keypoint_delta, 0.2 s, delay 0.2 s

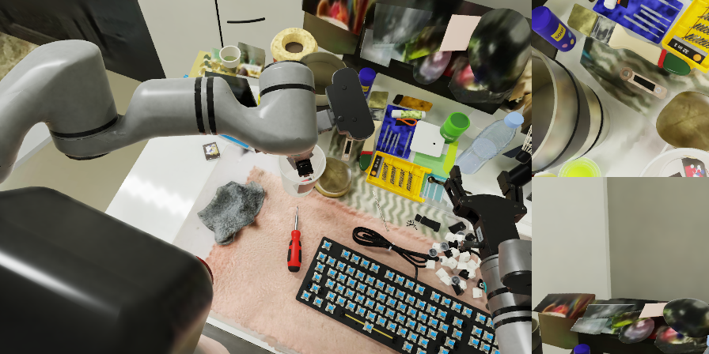R 308 525 229, 12 27 96, 99 1 -13, 64. L 60 641 329, 12 95 30, 26 26 -93, 21. Camera 753, 0 91 41, 100 1 0

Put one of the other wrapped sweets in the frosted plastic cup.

L500521499496495519506505481
